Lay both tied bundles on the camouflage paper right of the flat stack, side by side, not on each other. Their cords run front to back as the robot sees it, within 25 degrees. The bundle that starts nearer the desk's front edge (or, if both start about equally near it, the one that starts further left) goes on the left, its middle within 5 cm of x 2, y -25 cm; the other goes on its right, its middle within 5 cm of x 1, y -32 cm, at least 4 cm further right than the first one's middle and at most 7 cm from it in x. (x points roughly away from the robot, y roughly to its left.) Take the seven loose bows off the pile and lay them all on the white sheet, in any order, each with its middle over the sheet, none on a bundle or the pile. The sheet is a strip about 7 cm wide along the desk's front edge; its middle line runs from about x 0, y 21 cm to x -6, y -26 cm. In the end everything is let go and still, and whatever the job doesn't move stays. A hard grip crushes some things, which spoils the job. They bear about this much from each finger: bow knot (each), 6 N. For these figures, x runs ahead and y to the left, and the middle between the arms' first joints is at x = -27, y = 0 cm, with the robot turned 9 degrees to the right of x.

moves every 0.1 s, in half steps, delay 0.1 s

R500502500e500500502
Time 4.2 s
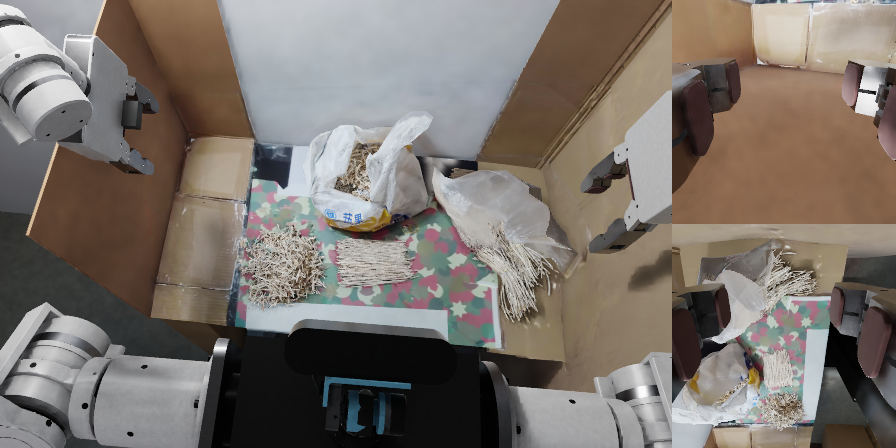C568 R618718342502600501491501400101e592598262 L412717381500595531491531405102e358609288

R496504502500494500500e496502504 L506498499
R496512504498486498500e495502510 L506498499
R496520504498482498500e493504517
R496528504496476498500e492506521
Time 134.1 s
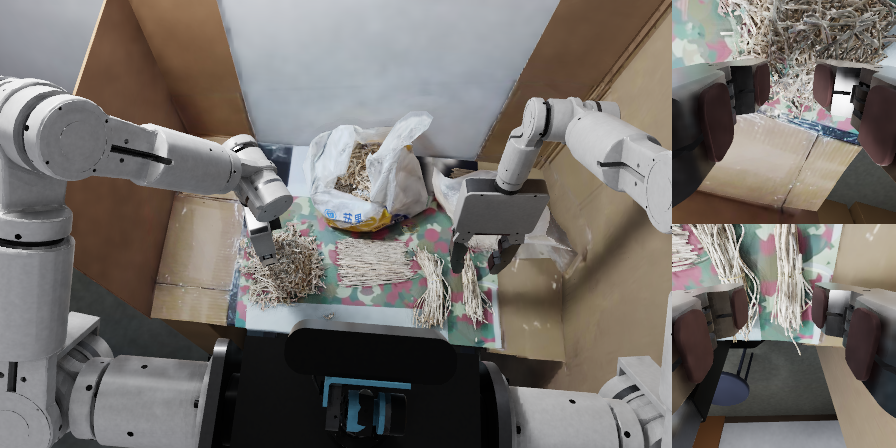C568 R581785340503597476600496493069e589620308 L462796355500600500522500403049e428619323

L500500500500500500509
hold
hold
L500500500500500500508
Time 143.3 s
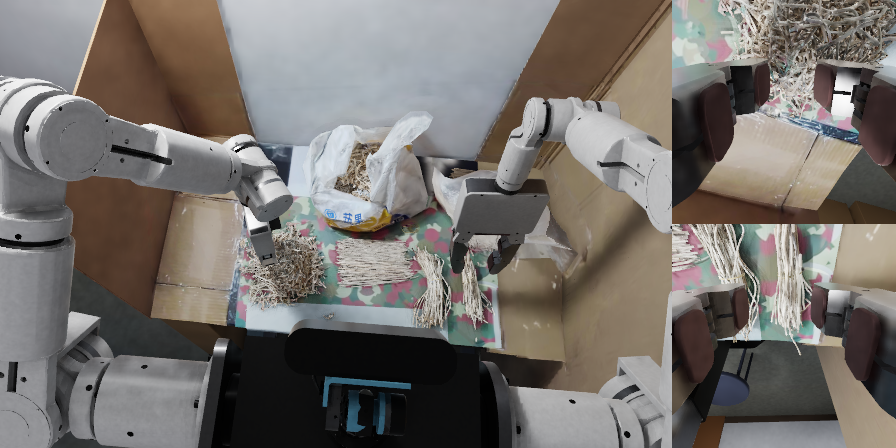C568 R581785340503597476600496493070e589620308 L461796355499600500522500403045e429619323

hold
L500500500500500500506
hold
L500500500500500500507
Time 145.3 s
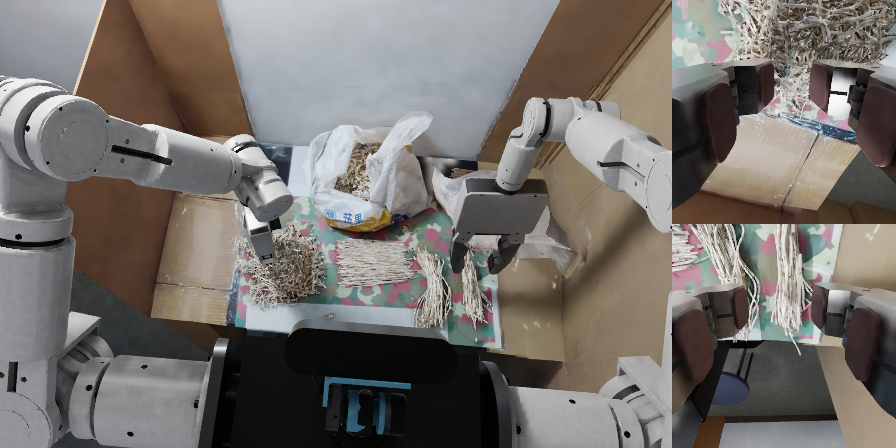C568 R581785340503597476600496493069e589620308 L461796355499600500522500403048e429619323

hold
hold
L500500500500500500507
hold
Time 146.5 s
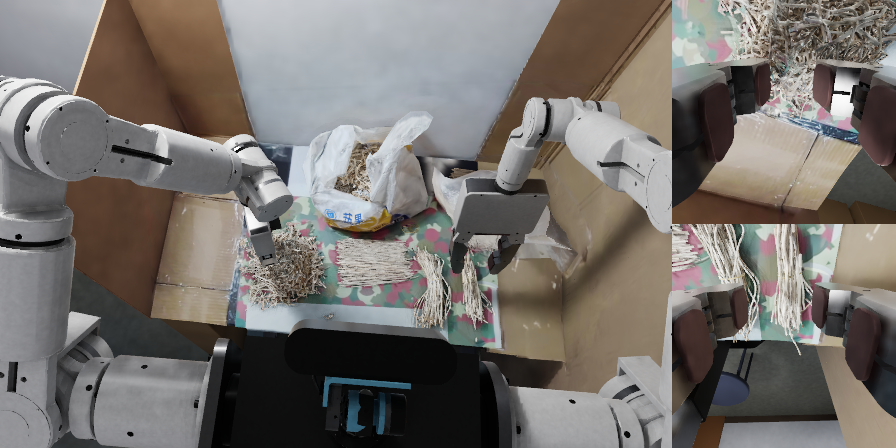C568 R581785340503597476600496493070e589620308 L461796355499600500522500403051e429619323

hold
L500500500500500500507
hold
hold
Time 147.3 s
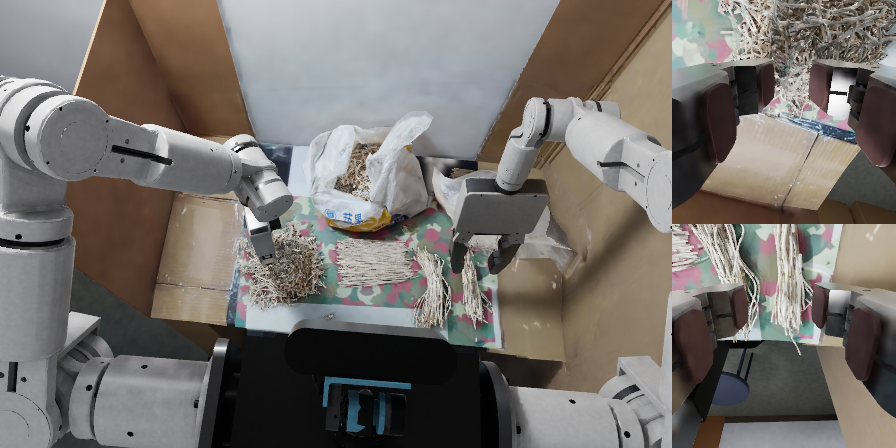C568 R581785340503597476600496493069e589620308 L461796355499600500522500403047e429619323

hold
hold
hold
hold
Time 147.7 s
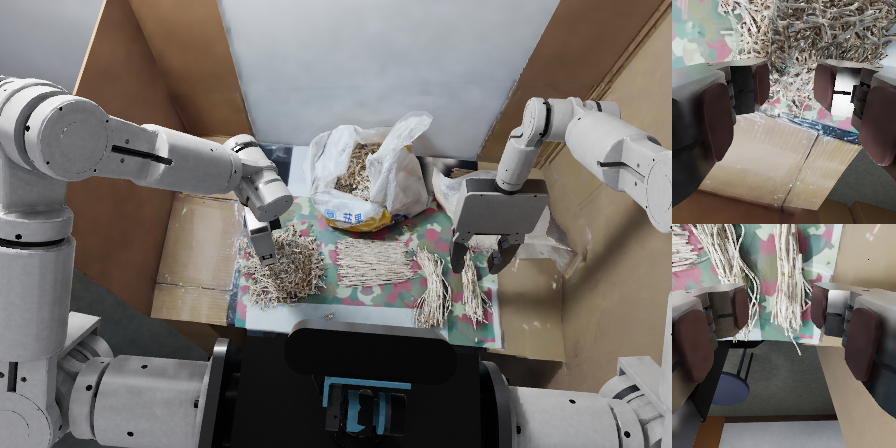C568 R581785340503597476600496493070e589620308 L461796355499600500522500403043e429619323

L500500500500500500506
hold
hold
L500500500500500500507
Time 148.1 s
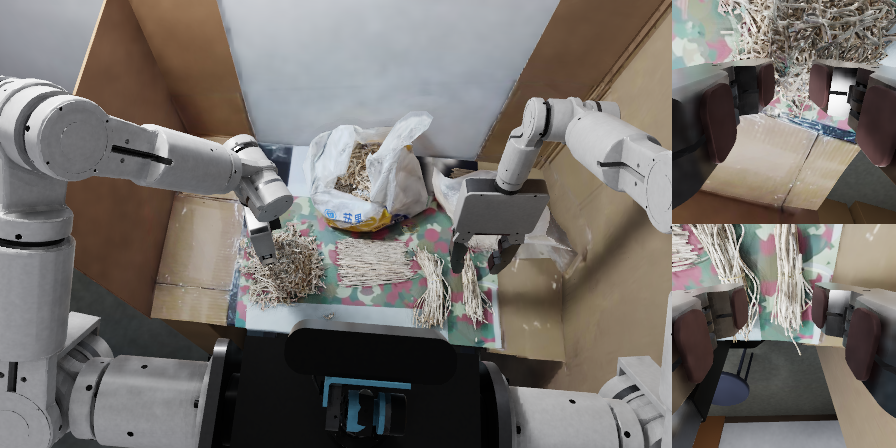C568 R581785340503597476600496493070e589620308 L461796355499600500522500403049e429619323

hold
hold
L500500500500500500509
hold
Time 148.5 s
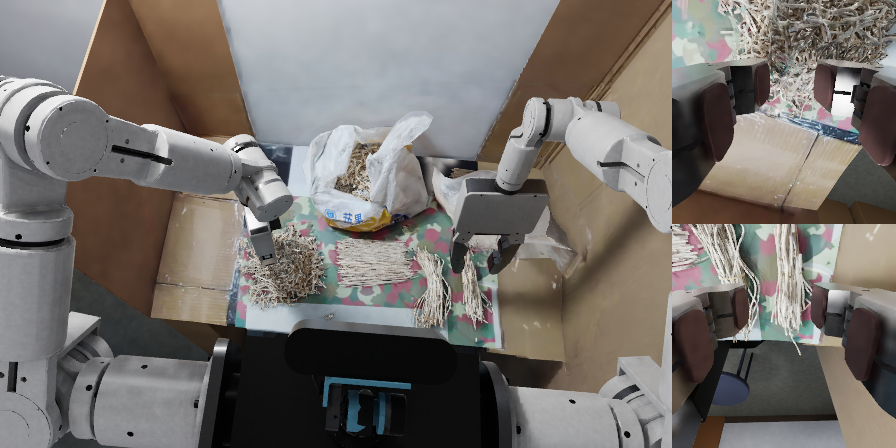C568 R581785340503597476600496493070e589620308 L461796355499600500522500403045e429619323

hold
L498500500500500500508
hold
hold
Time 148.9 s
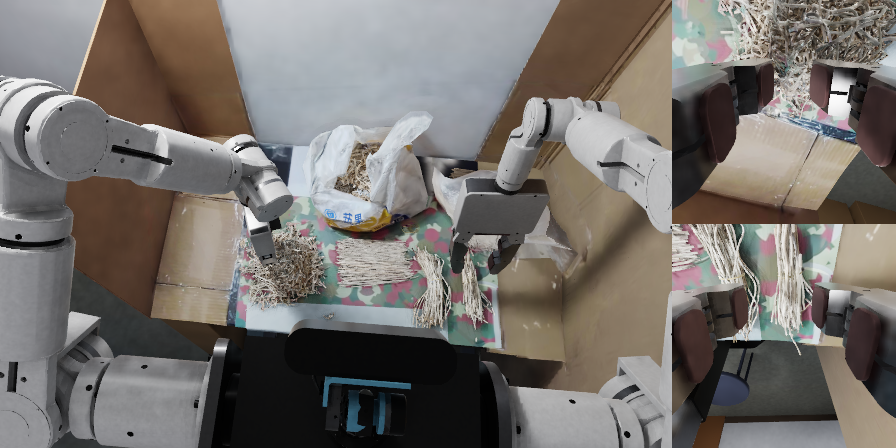C568 R581785340503597476600496493069e589620308 L461796355499600500522500403049e429619323

hold
hold
L500500498500500500507
hold
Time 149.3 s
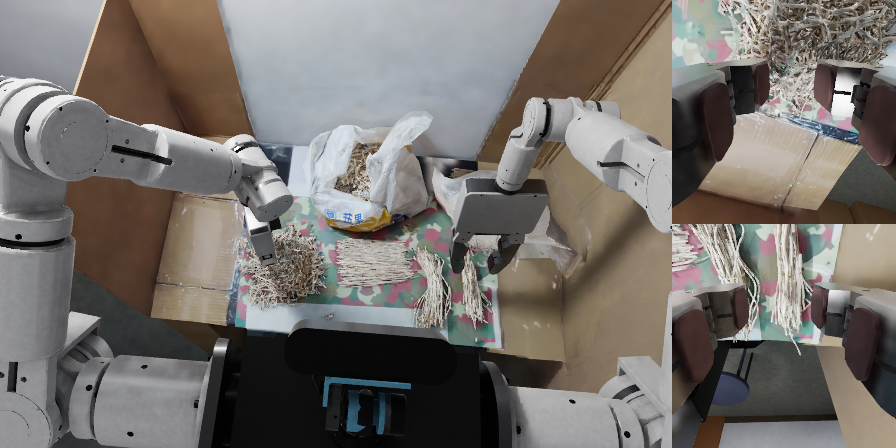C568 R581785340503597476600496493070e589620308 L462796355500600500522500403048e429619323

hold
L500500500500500500508
hold
hold
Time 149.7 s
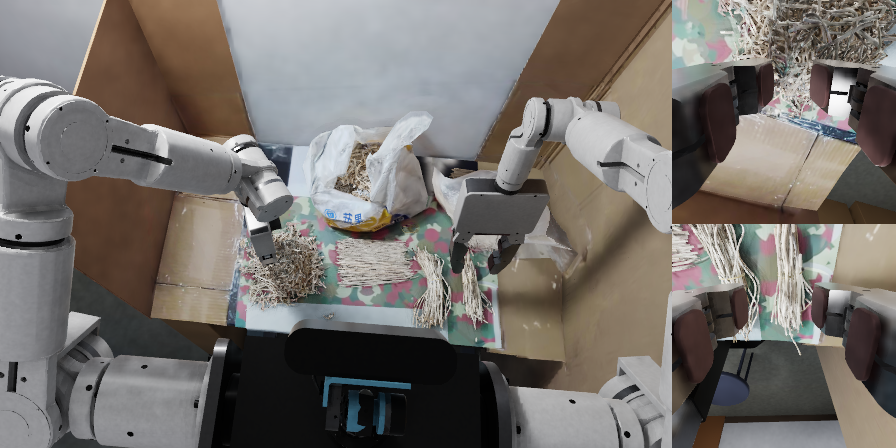C568 R581785340503597476600496493069e589620308 L462796355500600500522500403045e429619323

L500500500500500500506
hold
L500500500500500500507
hold
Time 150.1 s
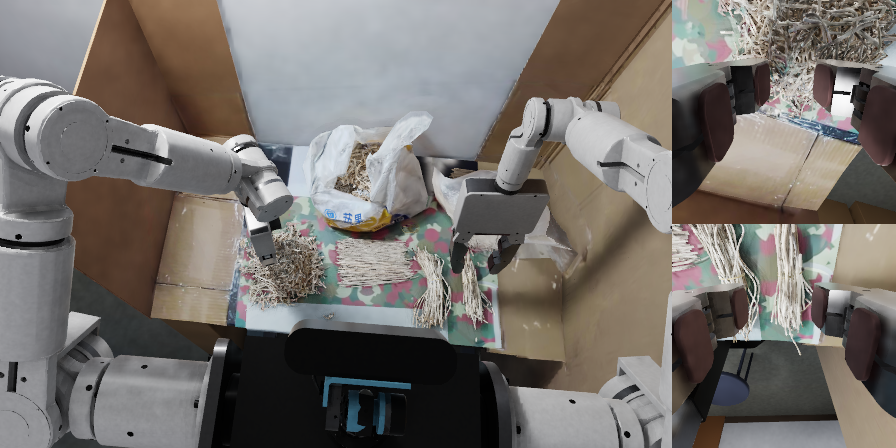C568 R581785340503597476600496493070e589620308 L462796355500600500522500403049e429619323

hold
L500500500500500500509
hold
hold
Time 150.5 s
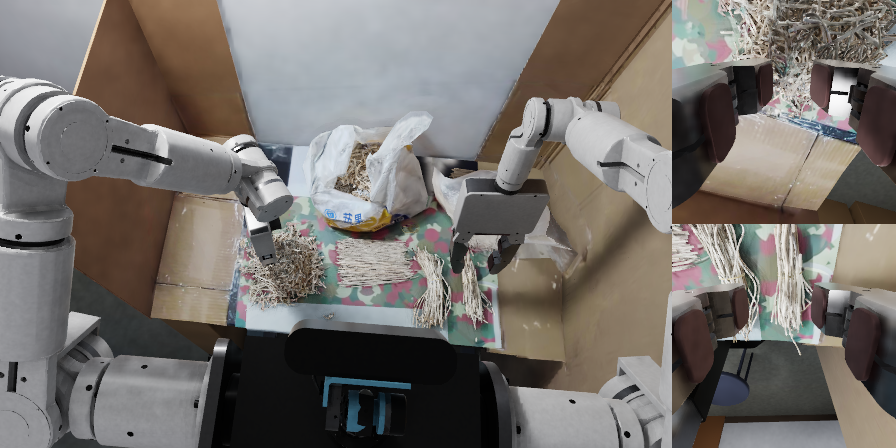C568 R581785340503597476600496493070e589620308 L461796355500600500522500403045e429619323

L500500500500500500506
hold
L500500500500500500505
hold
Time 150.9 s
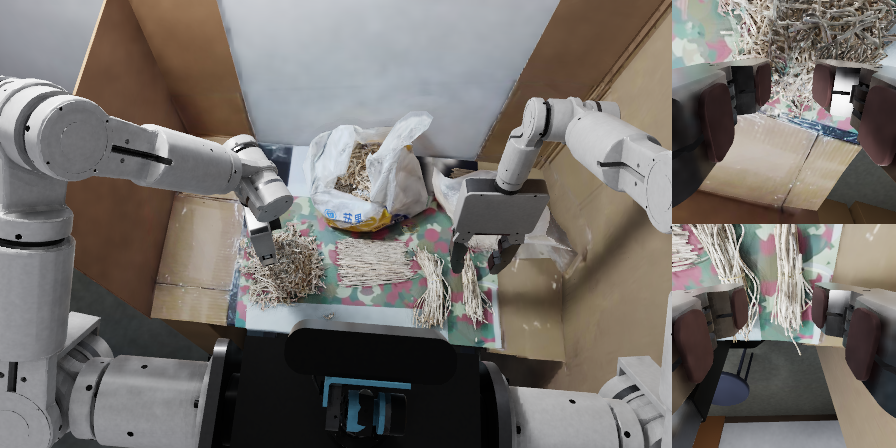C568 R581785340503597476600496493070e589620308 L462796355500600500522500403051e429619323

hold
L500500500500500500508
hold
hold
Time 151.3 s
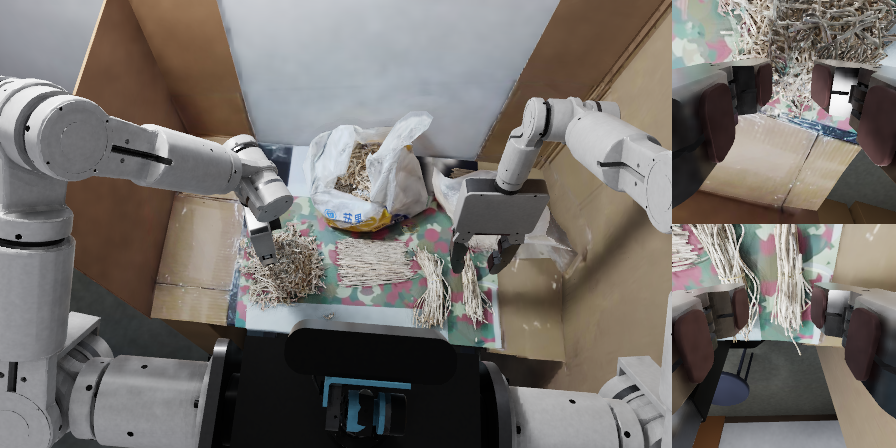C568 R581785340503597476600496493070e589620308 L462796355500600500522500403043e429619323

L500500500500500500508
hold
hold
L500500500500500500506
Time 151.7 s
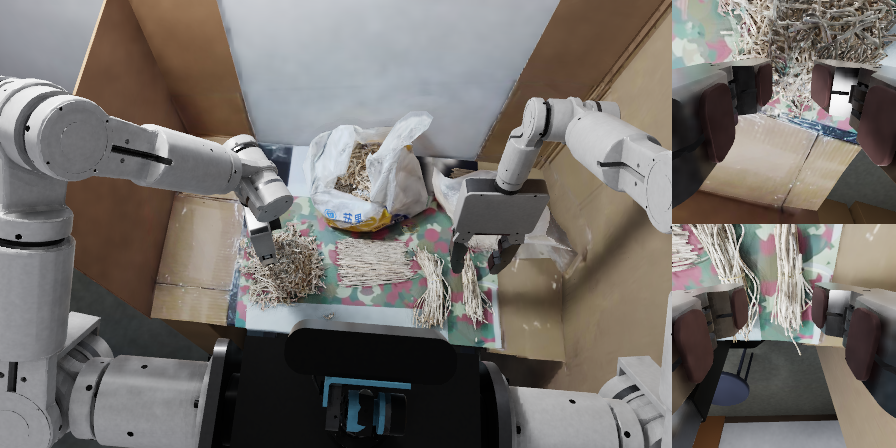C568 R581785340503597476600496493069e589620308 L462796355500600500522500403051e429619323

hold
L500500500500500500506
hold
hold
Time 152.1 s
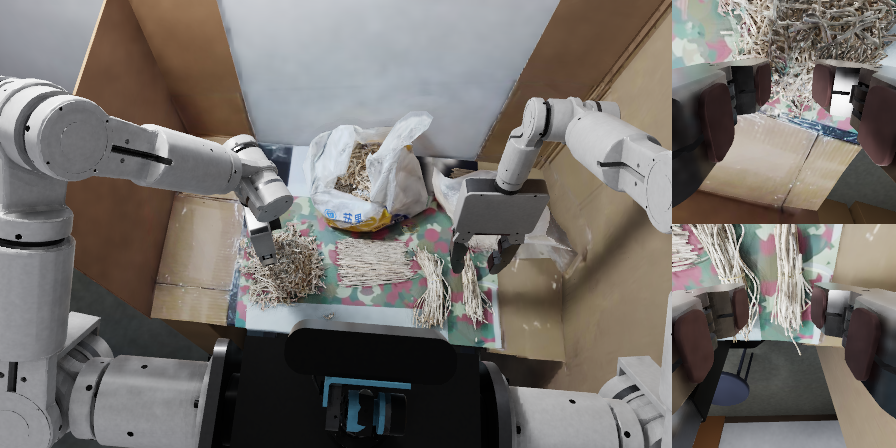C568 R581785340503597476600496493070e589620308 L462796355500600500522500403041e429619323

L500500500500500500510
hold
hold
L500500500500500500506
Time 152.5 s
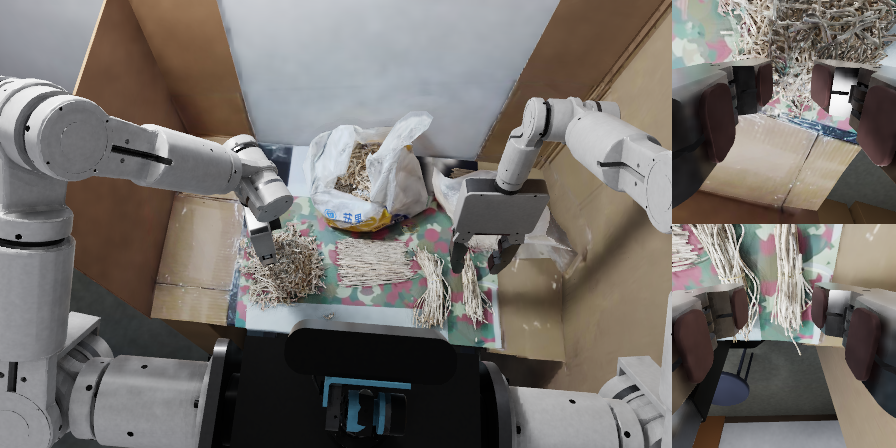C568 R581785340503597476600496493069e589620308 L462796355500600500522500403052e429619323

hold
hold
L500500500500500500505
hold
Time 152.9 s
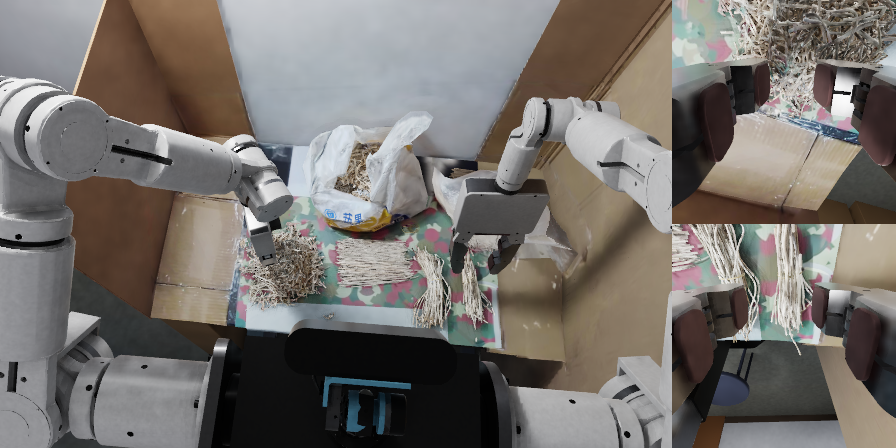C568 R581785340503597476600496493069e589620308 L462796355500600500522500403047e429619323

L500502500500500500508
L500506500
L500514500
L500522500500500500508
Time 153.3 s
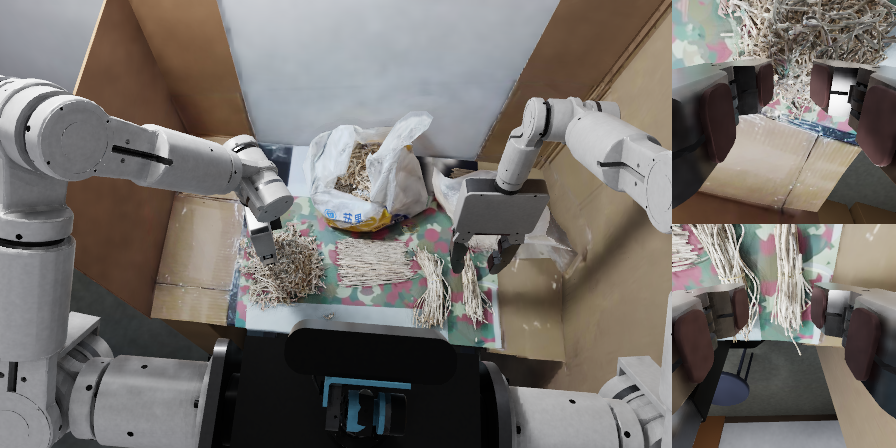C568 R581785340503597476600496493070e589620308 L462798355500600500522500403049e430620324

L500526498
L500526498
L500518498500500500505
L500510500
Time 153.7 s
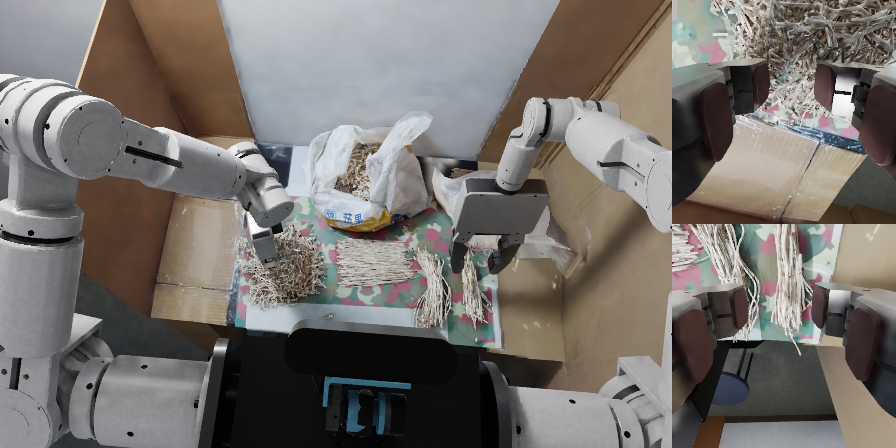C568 R581785340503597476600496493070e589620308 L462802355500600500522500403048e431622325

L500504500
L500504500500500500495
L500502500500500500495
hold
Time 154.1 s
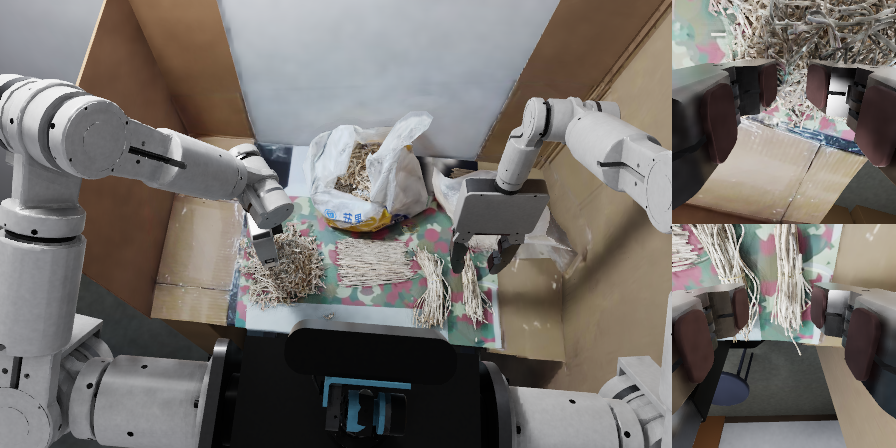C568 R581785340503597476600496493070e589620308 L462803355500600500522500403047e432623326

L500500500500500500495
L500500500500500500495
L500500500500500500505
L500500500500500500505
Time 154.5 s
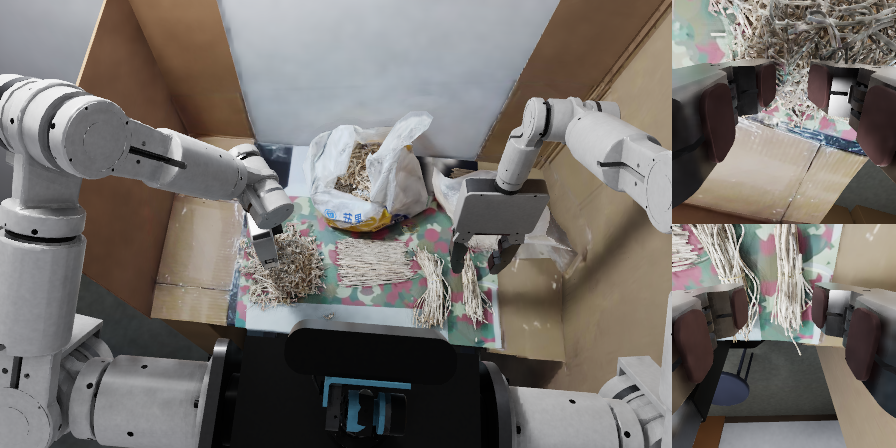C568 R581785340503597476600496493070e589620308 L462803355500600500522500403040e432623326

hold
hold
L500500500500500500505
L500500500500500500509
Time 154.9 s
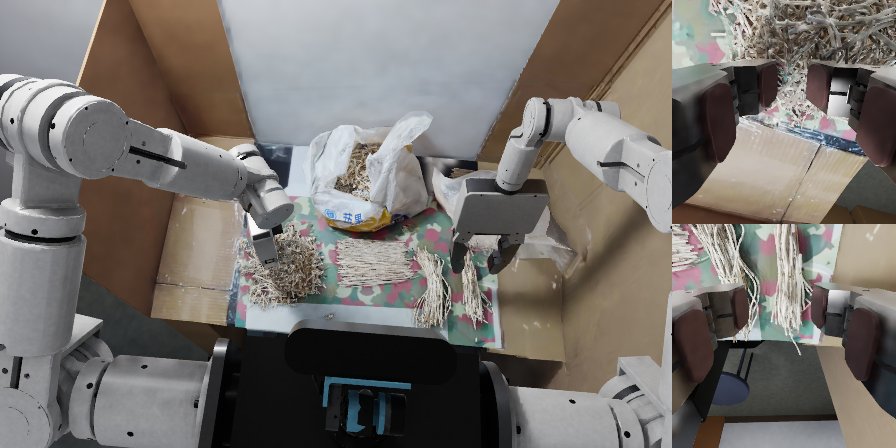C568 R581785340503597476600496493070e589620308 L462803355500600500522500403040e432623326

hold
hold
hold
L500500500500500500507
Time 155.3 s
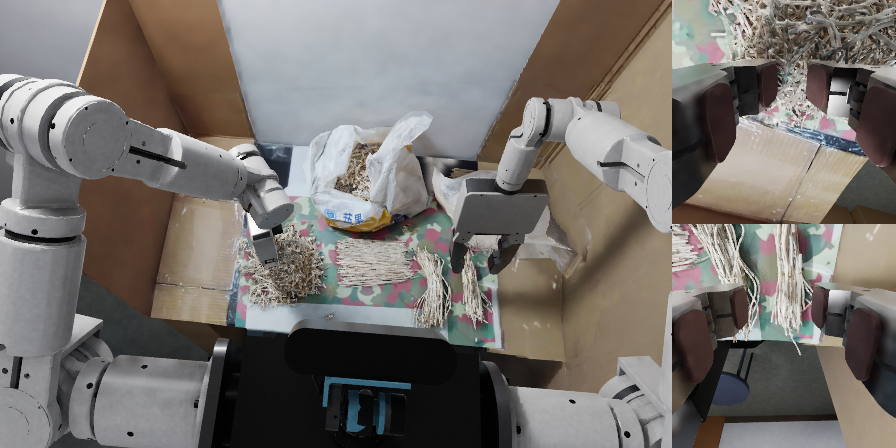C568 R581785340503597476600496493069e589620308 L462803355500600500522500403036e432623326

L500500500500500500506
hold
hold
L500500500500500500505
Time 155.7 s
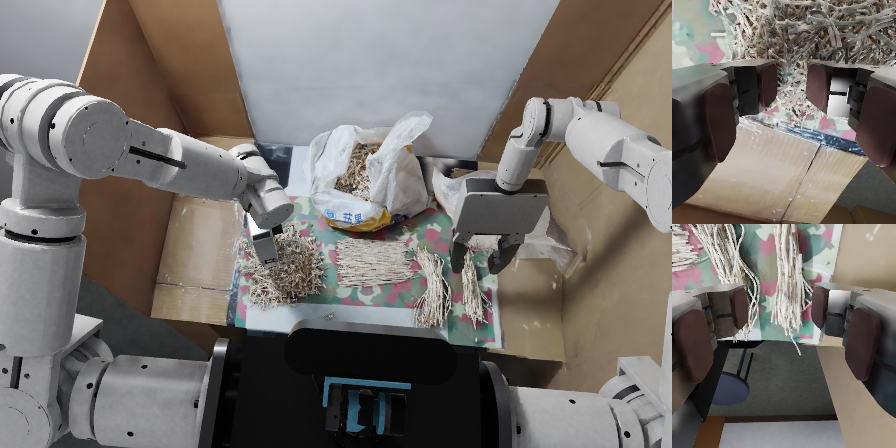C568 R581785340503597476600496493070e589620308 L462803355500600500522500403034e432623326

L500500500500500500507
hold
hold
hold
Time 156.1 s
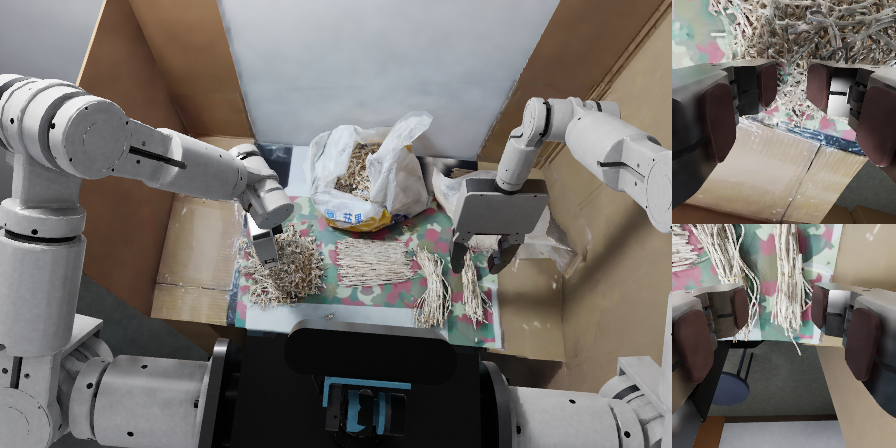C568 R581785340503597476600496493069e589620308 L462803355500600500522500403034e432623326

L500500500500500500508
hold
hold
hold
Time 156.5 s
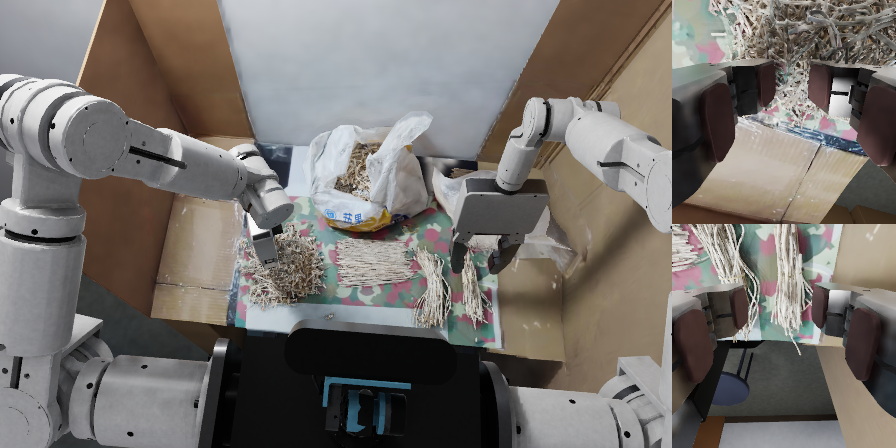C568 R581785340503597476600496493069e589620308 L462803355500600500522500403034e432623326

L500500500500500500505
L500500500500500500508
hold
hold
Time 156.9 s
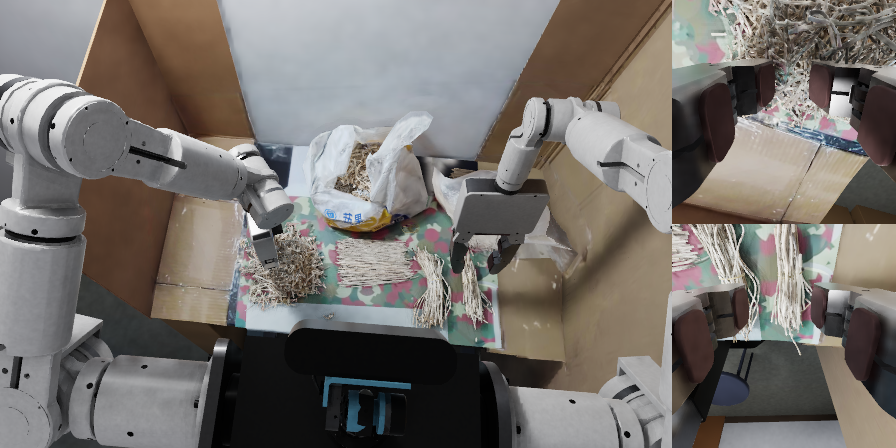C568 R581785340503597476600496493070e589620308 L462803355500600500522500403034e432623326

hold
L500500500500500500507
L500500500500500500506
hold
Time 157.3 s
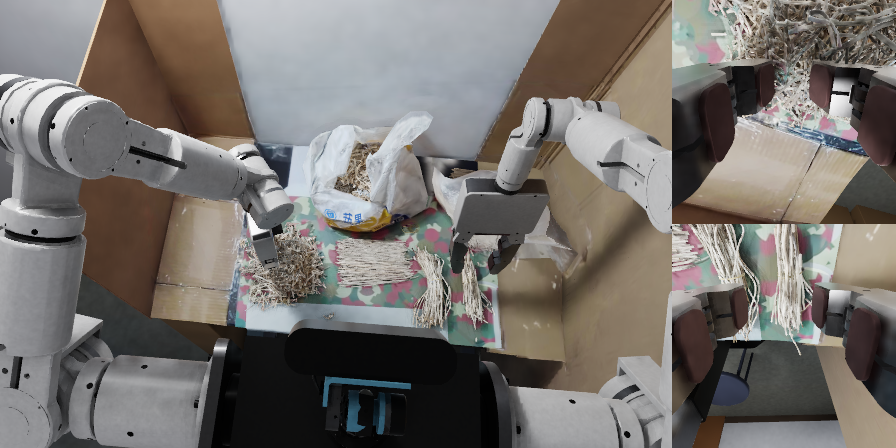C568 R581785340503597476600496493069e589620308 L462803355500600500522500403036e432623326

hold
hold
L500500500500500500509
hold
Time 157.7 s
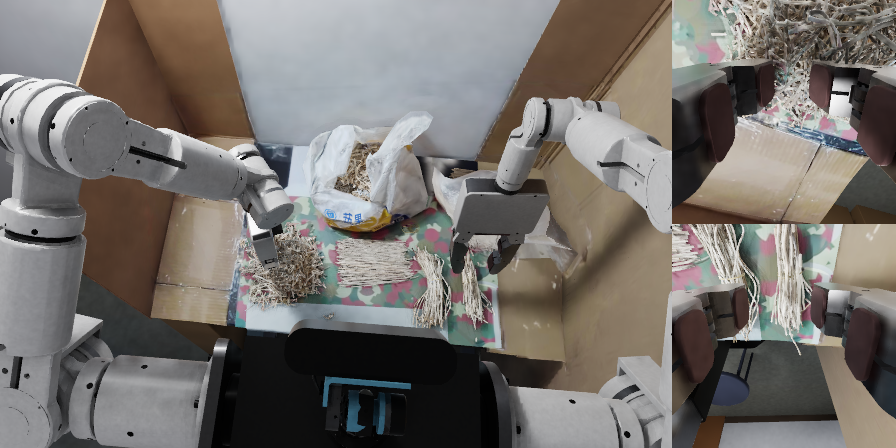C568 R581785340503597476600496493070e589620308 L462803355500600500522500403037e432623326

hold
hold
L500500500500500500507
L500500500500500500505
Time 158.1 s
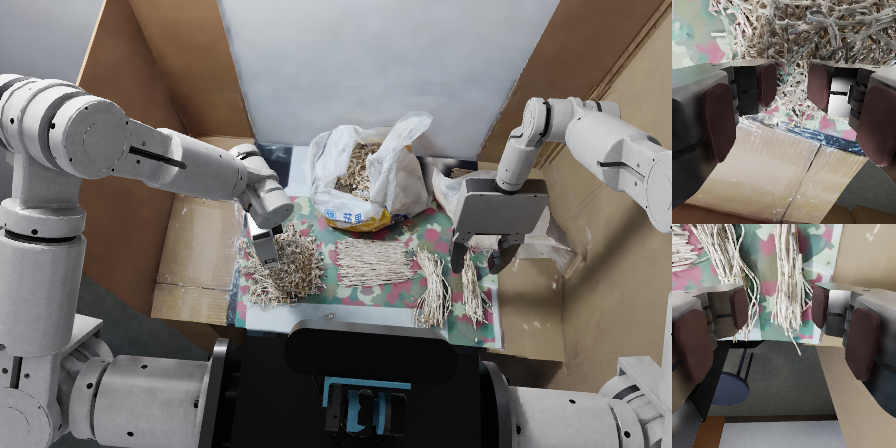C568 R581785340503597476600496493070e589620308 L462803355500600500522500403039e432623326

hold
hold
hold
L500500500500500500506
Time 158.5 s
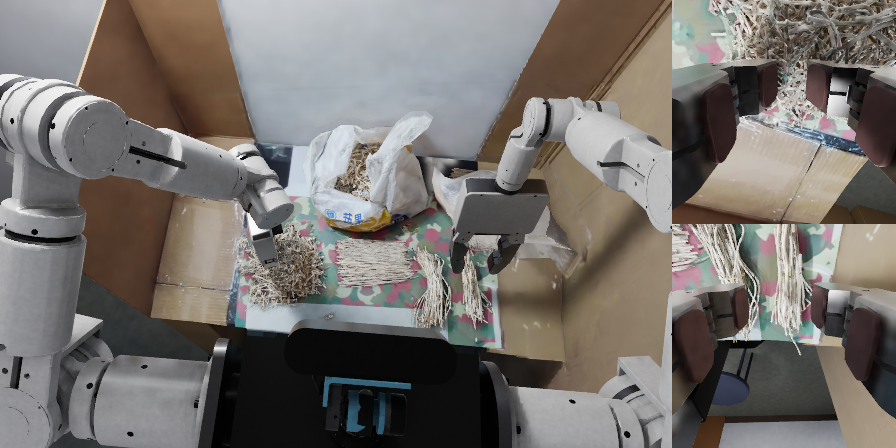C568 R581785340503597476600496493070e589620308 L462803355500600500522500403037e432623326

hold
hold
L500500500500500500505
hold
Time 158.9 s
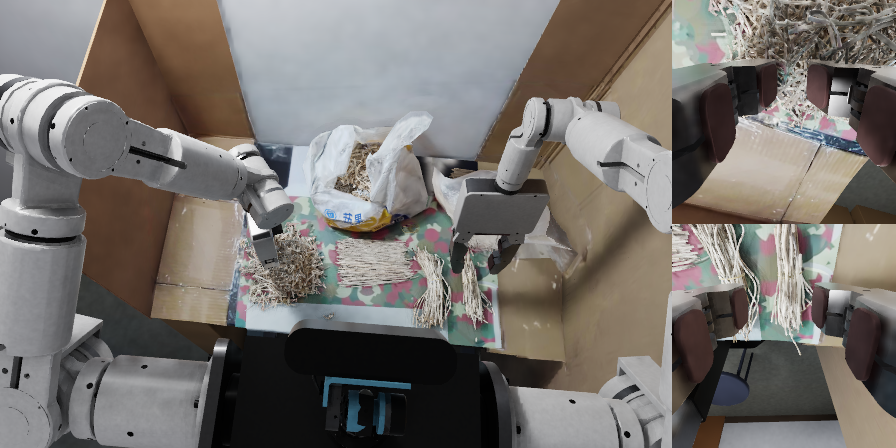C568 R581785340503597476600496493070e589620308 L462803355500600500522500403034e432623326

hold
hold
hold
hold
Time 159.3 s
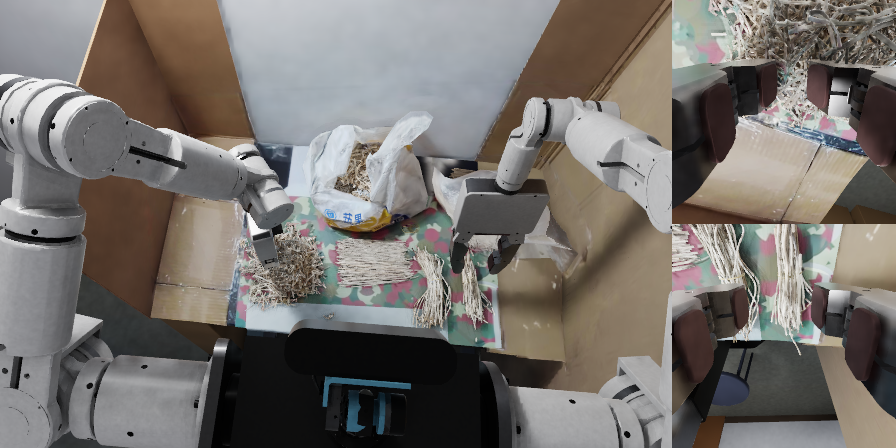C568 R581785340503597476600496493070e589620308 L462803355500600500522500403034e432623326

hold
hold
hold
hold
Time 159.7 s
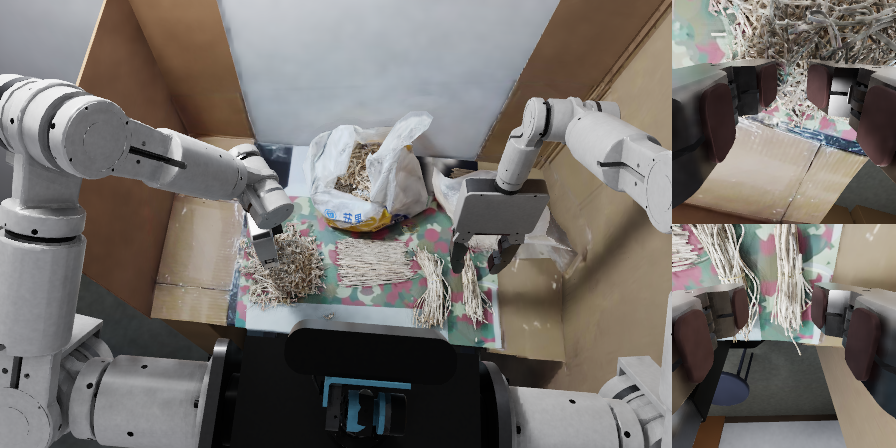C568 R581785340503597476600496493069e589620308 L462803355500600500522500403034e432623326

hold
hold
hold
hold
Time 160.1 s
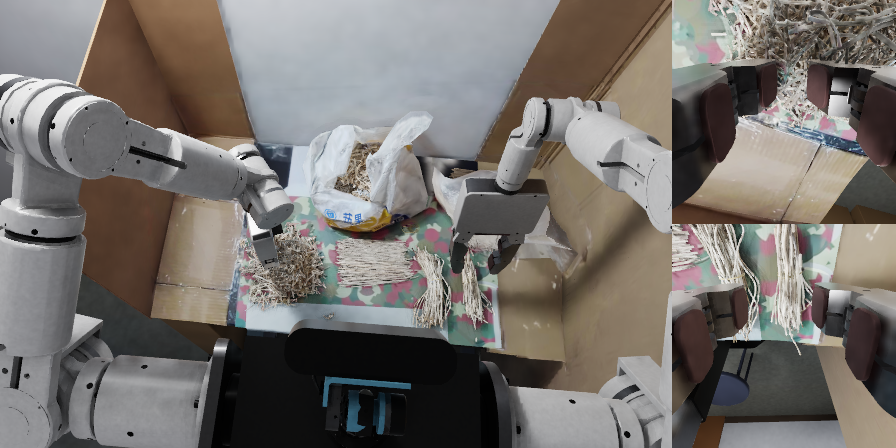C568 R581785340503597476600496493070e589620308 L462803355500600500522500403034e432623326

hold
hold
hold
hold
hold
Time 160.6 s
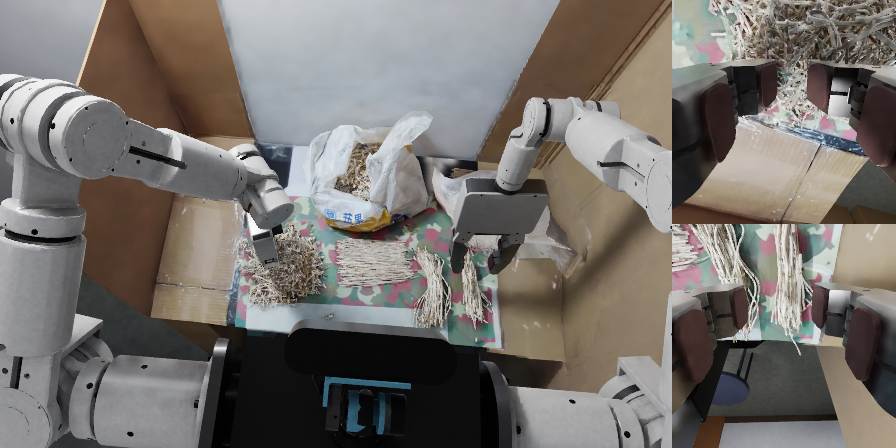C568 R581785340503597476600496493069e589620308 L462803355500600500522500403034e432623326

hold
hold
hold
hold
hold
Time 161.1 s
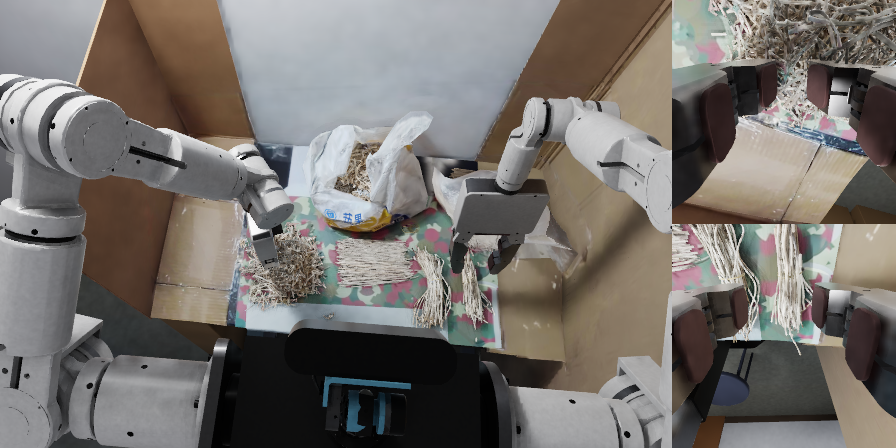C568 R581785340503597476600496493070e589620308 L462803355500600500522500403034e432623326

hold
hold
hold
hold
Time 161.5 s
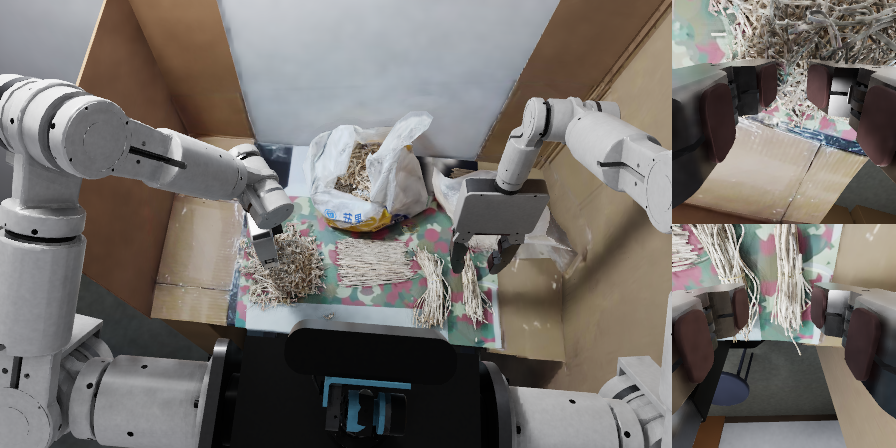C568 R581785340503597476600496493070e589620308 L462803355500600500522500403034e432623326

hold
hold
hold
hold
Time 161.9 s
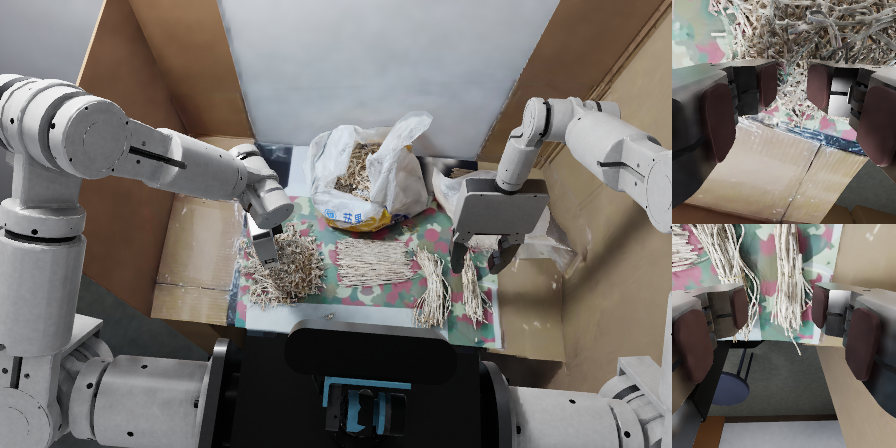C568 R581785340503597476600496493069e589620308 L462803355500600500522500403034e432623326

hold
hold
L500496500
L500492500
